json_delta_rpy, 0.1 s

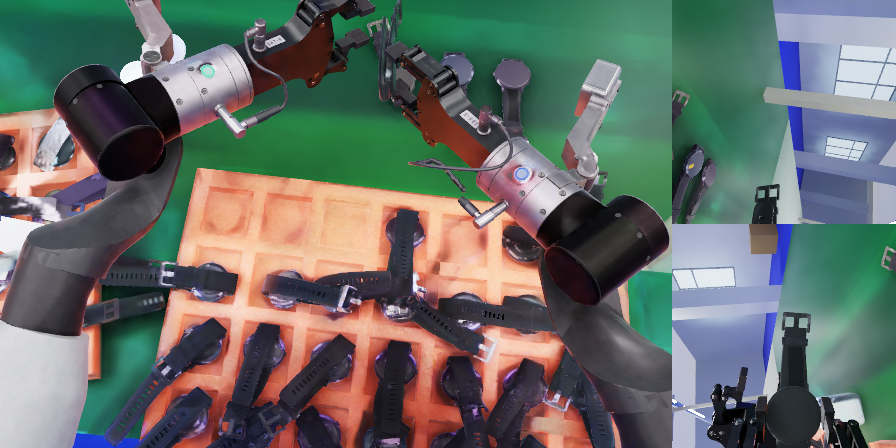R 536 -31 190, 73 65 -21, -18 -11 -98, 43. L 577 20 210, 64 -73 -24, 26 -9 96, 31. Camera 155 7 769, 36 2 -93, 8 -100 0

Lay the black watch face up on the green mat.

{"right": {"position": {"x": 3.2, "y": 2.5, "z": -6.7}, "rotation": {"roll": -3.7, "pitch": -1.0, "yaw": 1.3}, "grip": 0.00}, "left": {"position": {"x": -0.1, "y": 8.4, "z": -0.3}, "rotation": {"roll": 1.6, "pitch": 0.1, "yaw": 3.5}}}
